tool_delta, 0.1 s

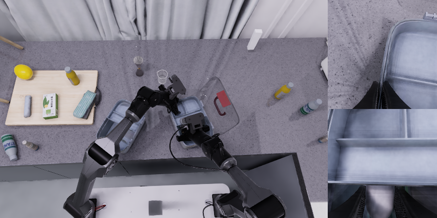R 129 965 313, -34 76 55, 92 13 38, 31. L 92 924 422, 52 80 29, 48 0 -88, 5. Camera 1013, 3 92 38, 100 -4 0

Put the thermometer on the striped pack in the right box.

R503499496501502502469 L500500500500500500495
